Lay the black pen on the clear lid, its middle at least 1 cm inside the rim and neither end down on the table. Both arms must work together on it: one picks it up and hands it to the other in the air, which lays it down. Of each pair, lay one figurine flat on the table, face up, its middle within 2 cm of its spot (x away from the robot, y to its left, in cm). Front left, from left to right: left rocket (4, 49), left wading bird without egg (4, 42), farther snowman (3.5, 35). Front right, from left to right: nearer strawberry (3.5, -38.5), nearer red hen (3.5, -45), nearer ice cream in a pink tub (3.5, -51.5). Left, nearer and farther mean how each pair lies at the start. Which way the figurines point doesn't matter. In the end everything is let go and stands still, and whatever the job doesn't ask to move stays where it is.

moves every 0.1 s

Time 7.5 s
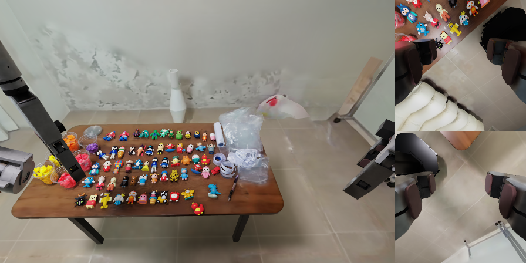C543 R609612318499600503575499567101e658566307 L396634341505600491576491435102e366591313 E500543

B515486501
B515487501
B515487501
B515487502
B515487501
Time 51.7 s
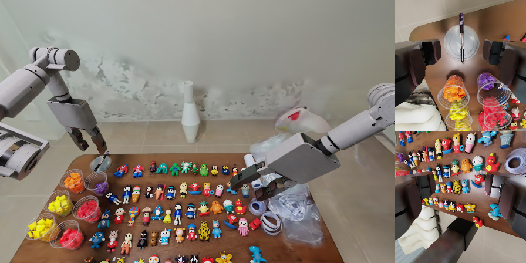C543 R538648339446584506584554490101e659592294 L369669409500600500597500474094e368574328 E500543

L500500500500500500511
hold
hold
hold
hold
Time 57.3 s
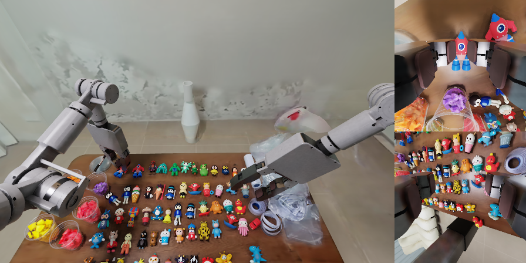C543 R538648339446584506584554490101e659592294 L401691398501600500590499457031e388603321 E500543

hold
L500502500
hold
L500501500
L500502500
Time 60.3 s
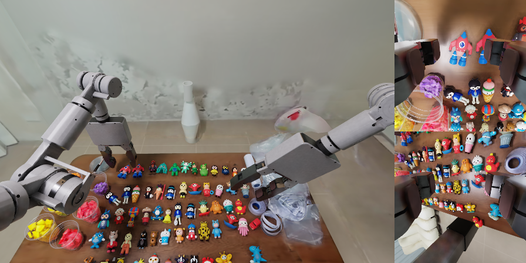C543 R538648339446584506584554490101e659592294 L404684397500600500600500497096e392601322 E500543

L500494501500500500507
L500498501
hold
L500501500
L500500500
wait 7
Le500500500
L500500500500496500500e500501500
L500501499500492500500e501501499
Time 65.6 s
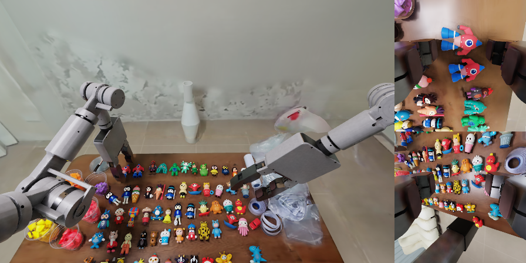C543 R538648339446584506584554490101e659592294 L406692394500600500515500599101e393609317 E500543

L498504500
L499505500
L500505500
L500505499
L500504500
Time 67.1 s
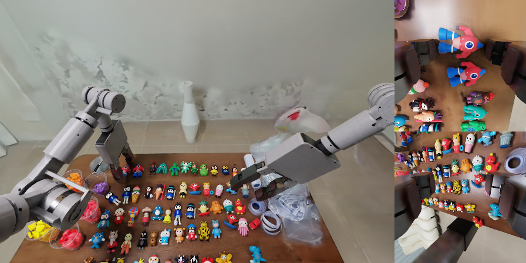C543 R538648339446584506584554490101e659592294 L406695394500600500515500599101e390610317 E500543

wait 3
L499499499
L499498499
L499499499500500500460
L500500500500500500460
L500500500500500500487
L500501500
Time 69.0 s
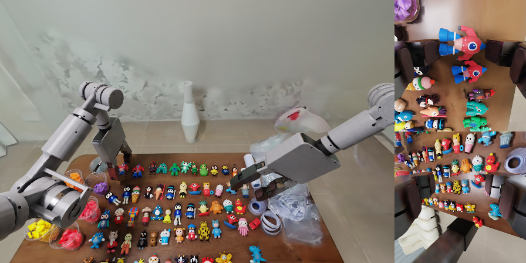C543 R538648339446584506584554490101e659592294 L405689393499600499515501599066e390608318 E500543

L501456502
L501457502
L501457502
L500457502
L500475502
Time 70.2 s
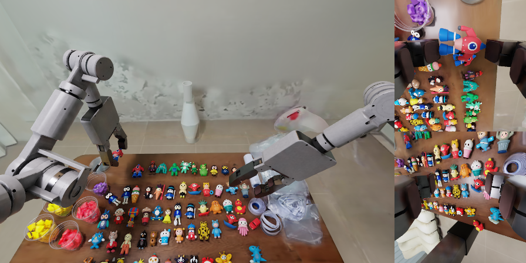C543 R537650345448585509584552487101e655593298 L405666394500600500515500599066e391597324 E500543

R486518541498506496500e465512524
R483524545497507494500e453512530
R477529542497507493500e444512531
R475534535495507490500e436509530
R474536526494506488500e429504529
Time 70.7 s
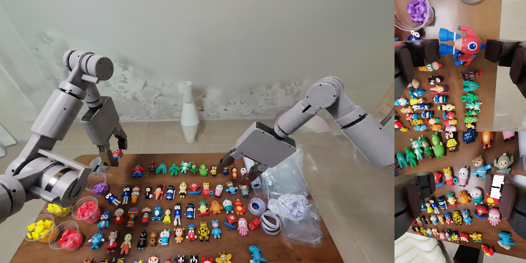C543 R529666368464593509588537472101e628598312 L405666394500600500515500599066e391597324 E500543

R475535515494505486500e428500523
R477532505495504485500e427497518
R483528497495503484500e432494512
R486521491496501485500e439491507
R490514490497501487500e450491503
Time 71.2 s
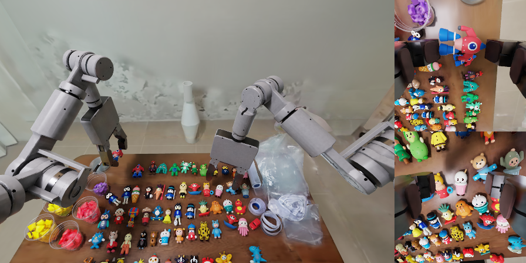C543 R522682369492600502593508463101e595596320 L405666394500600500515500599066e391597324 E500543

R494508490498501490500e462492500
R496503493499500494500e479495500
R498501497e492498500
hold
hold
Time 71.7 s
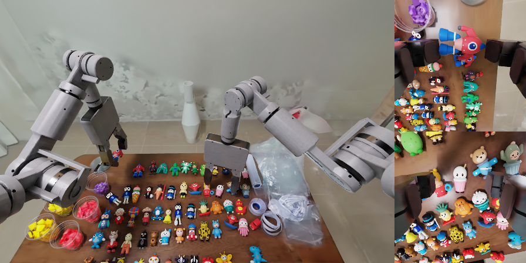C543 R521684367500600500593500463101e585594320 L405666394500600500515500599066e391597324 E500543

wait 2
R500501500500500500460
R500502501500500500460
R500502501500500500472
R500502501500500501478
R500501500500500501513
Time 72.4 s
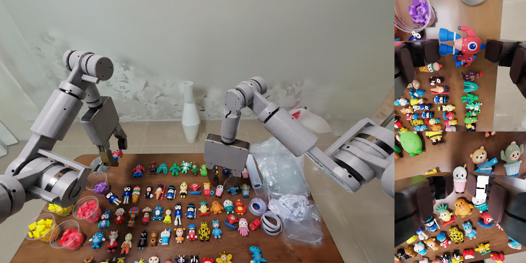C543 R521684367500600500593500462033e585594320 L405666394500600500515500599066e391597324 E500543

R500501501
R500502501
R500502501500500500506
R500502501
R501502501
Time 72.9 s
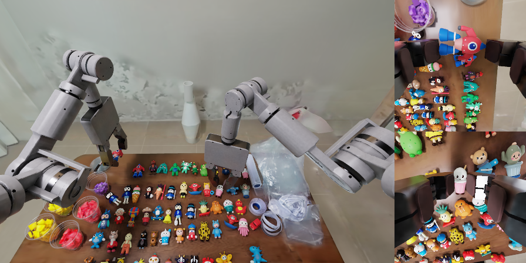C543 R521685367500600500593501462030e586595320 L405666394500600500515500599066e391597324 E500543

R500502501
R500502500500500500506
R500502500
R500503500
R500503500
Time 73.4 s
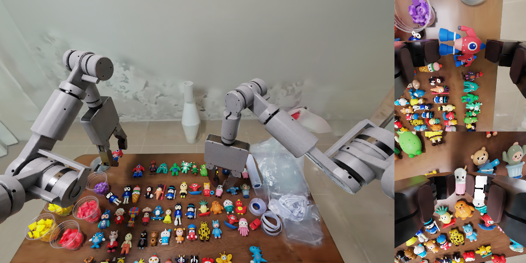C543 R521686367499600500593501462029e586595320 L405666394500600500515500599066e391597324 E500543

R500502500500500500505
R500502500500500500506
R500503500
R500503500
R500502500
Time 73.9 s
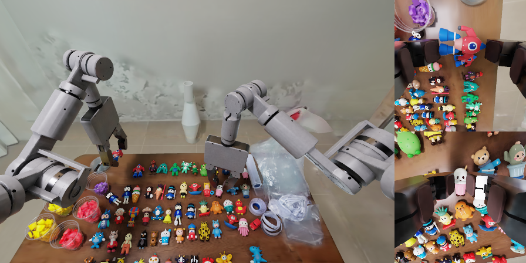C543 R521687367499600500593501462034e586596320 L405666394500600500515500599066e391597324 E500543

R500502500500500500505
R500503500
R500503500
R501503500500500500505
R500503500500500500506
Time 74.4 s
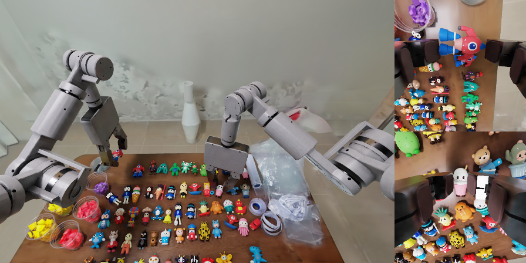C543 R521688367499600500593501462035e586596319 L405666394500600500515500599066e391597324 E500543

R500502500
R500502500
R500503500
R500503500500500500505
R500502500
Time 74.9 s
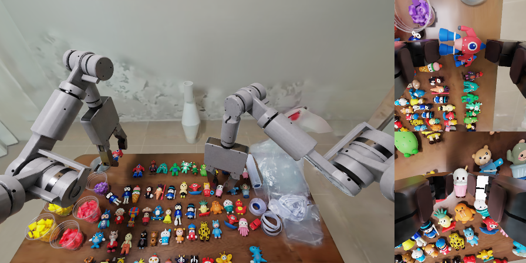C543 R521690367499600500593501462033e586597319 L405666394500600500515500599066e391597324 E500543

R500502500
R500502500
R500502500500500500508
R501502500
hold
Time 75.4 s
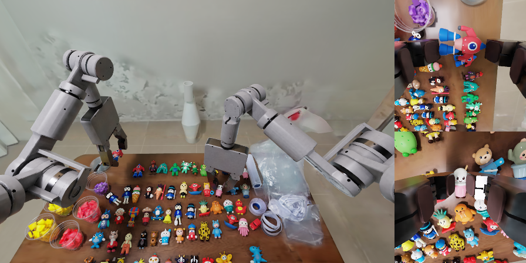C543 R521690367499600500592501462029e586597319 L405666394500600500515500599066e391597324 E500543

R500501500
R500502501500500500508
R500502501
R500501500
R500502500
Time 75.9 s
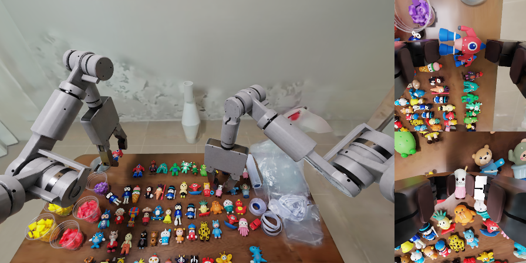C543 R521691368499600500592501462032e586597319 L405666394500600500515500599066e391597324 E500543

R500502500500500500508
hold
R500501500
R500502500
R500502500500500500507
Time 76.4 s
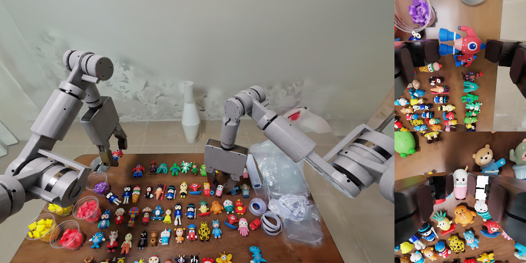C543 R521692367499600500592501462036e586598319 L405666394500600500515500599066e391597324 E500543

hold
R500501500
R500502500
R500502500500500500505
R500502500500500500505
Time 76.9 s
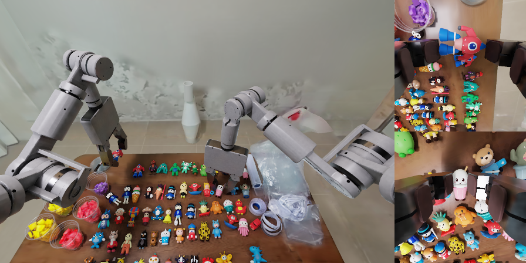C543 R521693368499600500592501462036e586598319 L405666394500600500515500599066e391597324 E500543

hold
R500502500
R500502500
R500500500
hold
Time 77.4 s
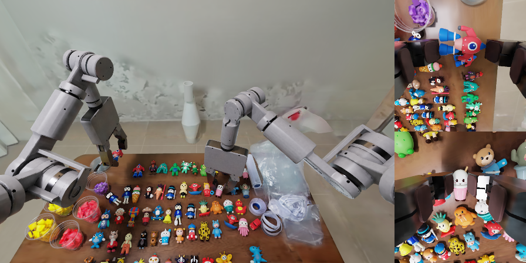C543 R521693368499600500592501462033e586598319 L405666394500600500515500599066e391597324 E500543

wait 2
R500501500
hold
R501500505500492500500
R502500510500484500500
R502500511500482500500
R502499511500482500500
R503499511500482500500
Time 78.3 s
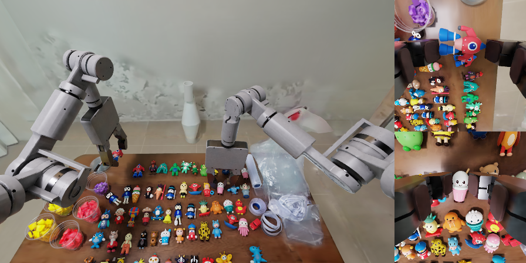C543 R522694372499600499600501492033e585594320 L405666394500600500515500599066e391597324 E500543

R502499511501482499500
R502499511501483499500
R501499511500482500500
R502499511500482500500
R502499511500483500500
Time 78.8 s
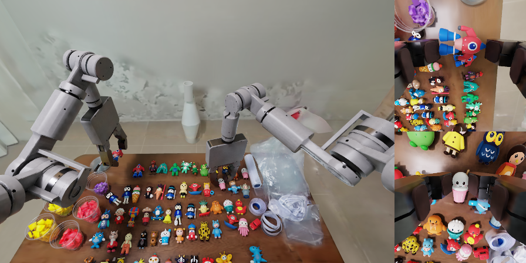C543 R523694378500600500596500527033e583589322 L405666394500600500515500599066e391597324 E500543

R502500511500482500500
R501500511500482500500
R500499506500491500500
R500499502
hold
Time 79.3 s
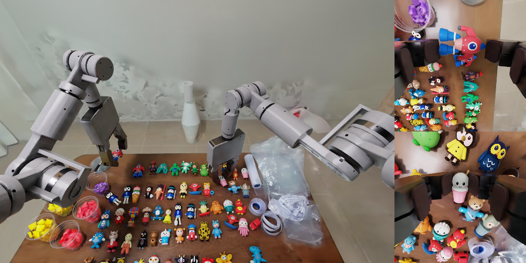C543 R523694381500600500590500545033e581586323 L405666394500600500515500599066e391597324 E500543

R500498500500500500509
R500496500500500500509
R500490500
R499483500
R499484501500500500540
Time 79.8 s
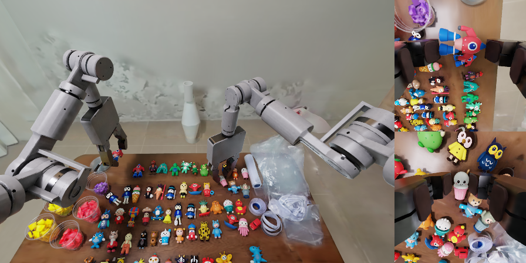C543 R523690381500600500589500545052e581584323 L405666394500600500515500599066e391597324 E500543

R500488501500500500540
R500489500500500500538
R499489501500500500525
R500493501500500500508
R500498500
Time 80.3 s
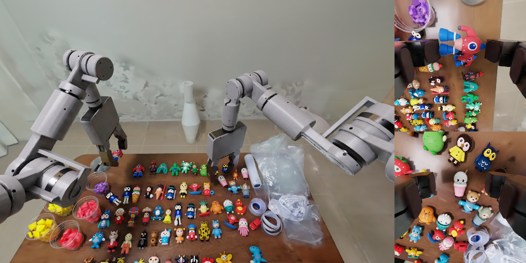C543 R523685382500600500589500545101e581582324 L405666394500600500515500599066e391597324 E500543

hold
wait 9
R500501500500503500460
R501502499500505500460
R501502499500505500500
R501502499500506500505
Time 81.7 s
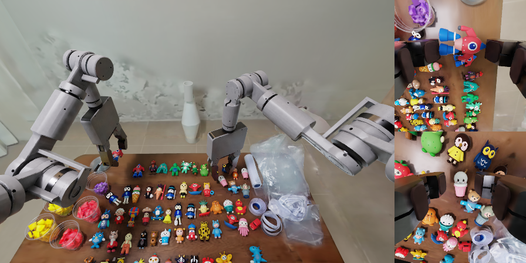C543 R523685382500600500592500538062e581582324 L405666394500600500515500599066e391597324 E500543

R501502499500506500500
R501502500500504500500
R501501500500505500505
R501501499500506500500
R501502499500505500500
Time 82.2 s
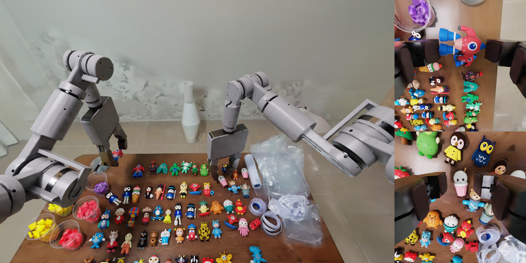C543 R524686381500600500596500529060e582583324 L405666394500600500515500599066e391597324 E500543

R501502499500506500500
R501502499500506500500
R501502500500504500500
R500502500
R500502500
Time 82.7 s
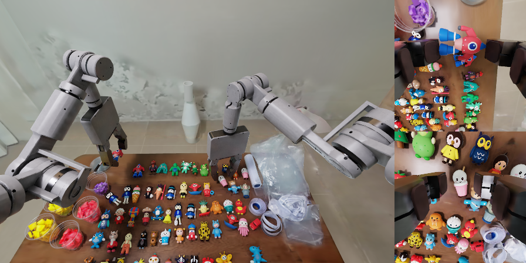C543 R524687381500600500598500522062e582584324 L405666394500600500515500599066e391597324 E500543

R500502500
R500502500
R500502500
R500503500
R500502500
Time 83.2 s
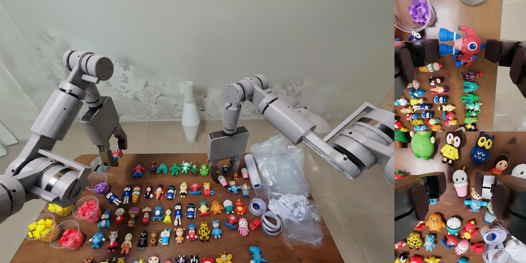C543 R524688381500600500598500522062e582585323 L405666394500600500515500599066e391597324 E500543

R500502500
R500502500
R500502500500500500505
R500502500
R500503500
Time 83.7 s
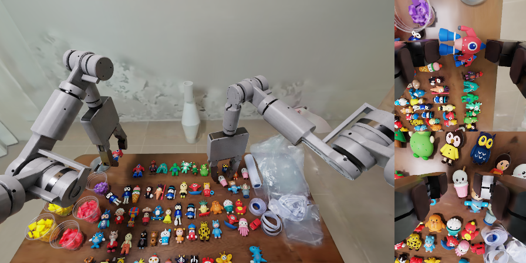C543 R524689381500600500598500521060e582585323 L405666394500600500515500599066e391597324 E500543

R500503500
R500502500
R500502500
R500502500
R500502500
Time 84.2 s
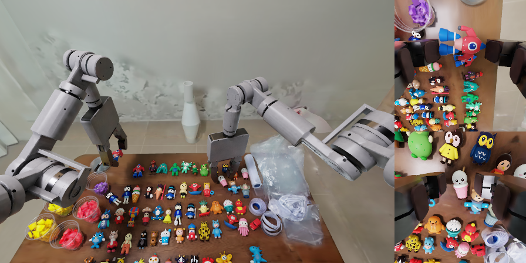C543 R524690381500600500598500521063e582586323 L405666394500600500515500599066e391597324 E500543

R500503500
R500503500
hold
R500502500
R500503500
